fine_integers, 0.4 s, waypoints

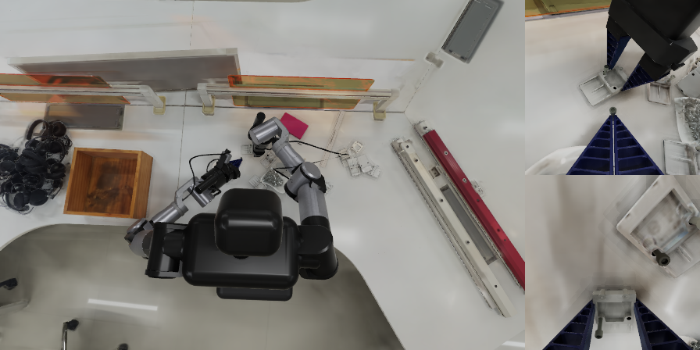R 429 -6 13, 0 12 -99, -100 -4 0, 44. L 363 59 51, 64 -54 -55, -51 -83 22, 3. Camera 65 -55 1385, 17 1 -99, 3 -100 0
42871,-591,1316,-22052,21108,1348,4440,36275,5871,5091,23707,-5236,11627,349

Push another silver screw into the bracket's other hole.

42869,-566,1332,-22058,21098,1352,0,37214,4260,4531,22967,-7871,13941,0
